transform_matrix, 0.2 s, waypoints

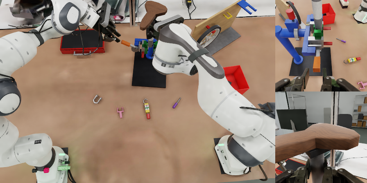R 517 -76 519, 89 37 -26, 39 -92 0, 28. L 538 93 400, -8 -63 -77, -99 14 0, 31. Camera -164 24 1267, 41 -2 -91, -6 -100 -1
right matrix: 0.238 0.387 0.891 0.517 0.102 -0.922 0.374 -0.076 0.966 0.002 -0.259 0.519; gripper: 0.028
left matrix: -0.108 -0.991 -0.084 0.538 -0.761 0.137 -0.634 0.093 0.639 -0.004 -0.769 0.400; gripper: 0.031

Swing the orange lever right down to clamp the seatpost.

right matrix: 0.233 0.384 0.893 0.518 0.096 -0.923 0.372 -0.077 0.968 -0.001 -0.252 0.496; gripper: 0.000
